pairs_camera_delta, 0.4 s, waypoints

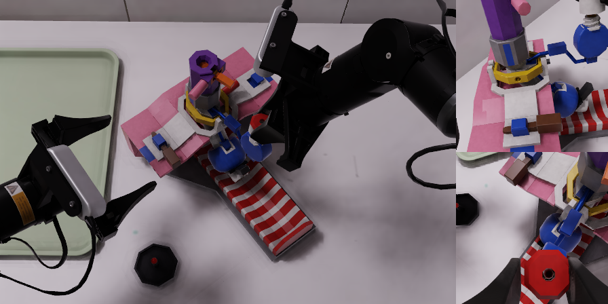R 49 -34 741, -54 28 79, 28 -83 48, 28. L -129 4 739, 75 -40 52, 57 79 -22, 98. Camera 864, -1 -43 -90

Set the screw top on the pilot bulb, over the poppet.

R: position x=+0 y=+1 z=+5 rotation rx=+0.0 ry=-0.5 rz=+0.2 grip=-10 | L: position x=+0 y=+0 z=+0 grip=+2
